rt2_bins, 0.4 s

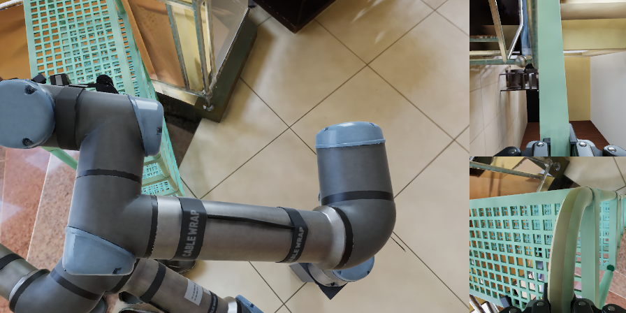R 594 72 989, 50 -12 -86, -76 40 -50, 17. L 771 100 914, 3 -100 2, -3 2 100, 18. Camera 158 38 1580, 26 -22 -94, -65 -76 0

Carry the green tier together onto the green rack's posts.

0 128 128 125 128 128 128 255 128 128 125 128 128 128 255
